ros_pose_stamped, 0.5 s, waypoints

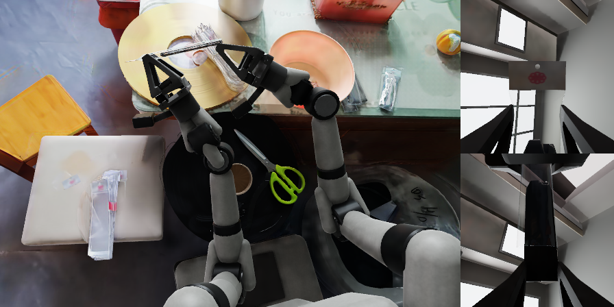R 541 47 252, 49 83 27, -66 15 73, 29. L 556 188 226, 71 45 53, -66 17 73, 42. Camera 150 173 719, 34 -18 -92, -22 -97 11
right_pose: {position: {x: 0.5414, y: 0.0469, z: 0.2521}, orientation: {x: -0.051, y: 0.603, z: 0.649, w: 0.461}}
right_gripper: {position: 0.0288}
left_pose: {position: {x: 0.5559, y: 0.1875, z: 0.2262}, orientation: {x: 0.116, y: 0.469, z: 0.632, w: 0.605}}
left_gripper: {position: 0.0422}

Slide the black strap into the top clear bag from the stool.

right_pose: {position: {x: 0.5430, y: 0.0588, z: 0.2489}, orientation: {x: -0.048, y: 0.602, z: 0.650, w: 0.462}}
right_gripper: {position: 0.0156}
left_pose: {position: {x: 0.5559, y: 0.1874, z: 0.2262}, orientation: {x: 0.116, y: 0.469, z: 0.633, w: 0.605}}
left_gripper: {position: 0.0304}
